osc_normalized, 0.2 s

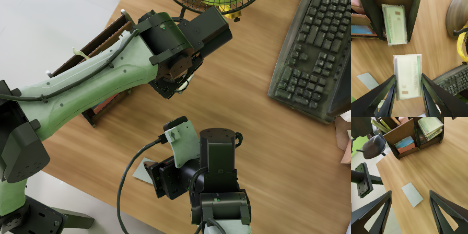R 228 -12 111, 16 67 -72, 80 -52 -30, 76. L 382 44 150, 22 9 -97, 93 -31 18, 48. Camera 109 -93 947, 24 11 -97, 43 -90 0

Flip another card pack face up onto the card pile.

[-0.027, 0.069, -0.074, -0.205, -0.081, 0.301, -0.57, 0.061, 0.116, -0.056, 0.100, 0.046, -0.001, 0.14]
